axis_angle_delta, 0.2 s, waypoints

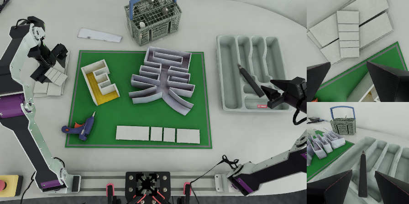R 346 -453 128, 72 42 -55, 51 -86 0, 47. L 416 369 86, 1 1 -100, 85 -52 0, 72. Camera 0 -6 861, 35 -2 -94, -1 -100 1

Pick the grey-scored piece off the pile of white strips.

right position: -0.1 0.0 -0.1; rotation: 0.15 0.83 0.54 0.3; gripper: 4.8
left position: 0.6 0.6 -0.6; rotation: -0.20 0.16 0.97 2.1; gripper: 7.2
